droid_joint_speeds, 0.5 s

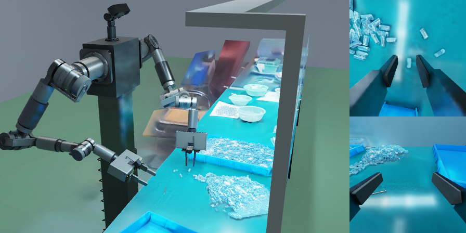R joints 61 -74 -77 -119 27 24 -7, 368 -412 112, 93 0 -37, 0 -100 -1, 80. L joints -125 -114 155 -63 -26 82 13, 452 -102 46, 4 -29 -96, -99 -13 0, 28. Camera 946 -1678 893, -32 88 -34, 94 34 0

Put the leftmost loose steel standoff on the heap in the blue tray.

[0.00, 0.00, 0.00, 0.00, 0.00, 0.00, 0.00, 0.00, -0.02, 0.01, 0.02, 0.03, -0.04, -0.02, 0.04, 0.65]
